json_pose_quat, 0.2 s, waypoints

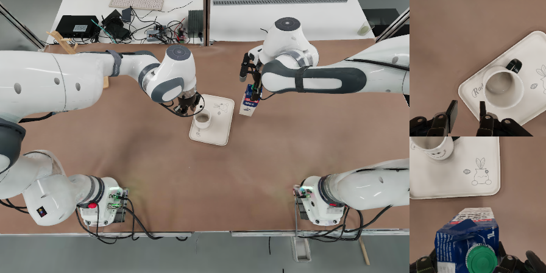R 430 -211 231, 1 1 -100, 97 -25 1, 69. L 348 95 205, 0 1 -100, 65 -76 0, 30. Camera -51 20 934, 35 0 -94, 0 -100 -1
{"right": {"position": [0.430, -0.211, 0.231], "rotation": [0.001, -0.790, -0.613, -0.010], "gripper": 0.069}, "left": {"position": [0.348, 0.095, 0.205], "rotation": [0.003, -0.938, -0.346, -0.001], "gripper": 0.030}}

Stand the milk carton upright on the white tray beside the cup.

{"right": {"position": [0.422, -0.138, 0.229], "rotation": [-0.005, -0.787, -0.617, -0.001], "gripper": 0.031}, "left": {"position": [0.320, 0.136, 0.219], "rotation": [0.003, -0.939, -0.345, 0.000]}}
